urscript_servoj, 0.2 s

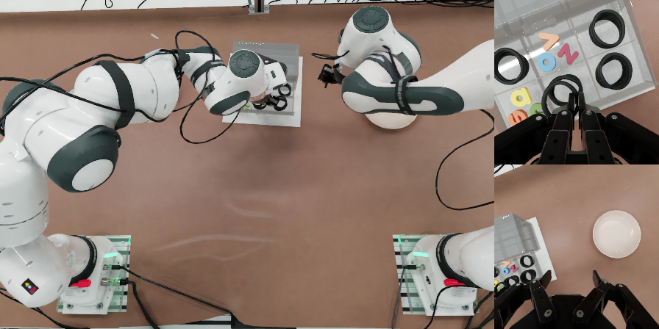R joints 19 8 13 -126 -15 138 68, 492 -245 169, 15 -8 -99, -43 -90 1, 88. L joints -42 36 -5 -101 17 153 -34, 507 -6 89, 27 -15 -95, -45 -89 1, 7. Camera -44 20 1046, 32 3 -95, 0 -100 -3
servoj([0.3265, 0.1407, 0.2343, -2.1989, -0.2576, 2.4032, 1.1831]) # right
rq_move(1) # right
servoj([-0.7284, 0.6245, -0.0839, -1.7707, 0.3050, 2.6646, -0.6006]) # left
rq_move(235) # left

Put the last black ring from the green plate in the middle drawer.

rq_move(0) # right
servoj([-0.7488, 0.6525, -0.0710, -1.7169, 0.3054, 2.6284, -0.6300]) # left
rq_move(255) # left
